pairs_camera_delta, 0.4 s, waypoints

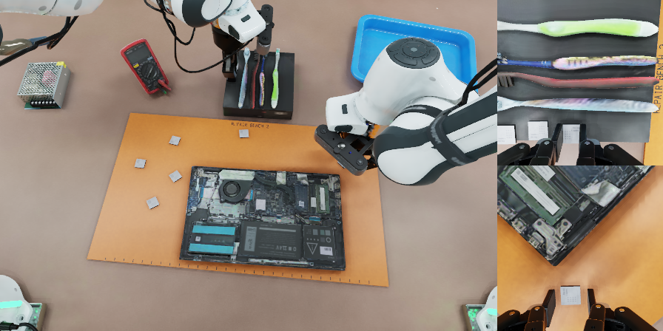R 234 -14 774, 0 43 90, -68 -67 32, 40. L -44 -240 839, 0 44 90, -7 89 -44, 22. Camera 709, 0 -43 -90

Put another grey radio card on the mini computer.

R: position x=+0 y=+0 z=+0 rotation rx=-0.1 ry=+0.4 rz=-0.1 grip=-40 | L: position x=+0 y=+0 z=+0 rotation rx=+0.2 ry=-0.1 rz=+0.3 grip=+15
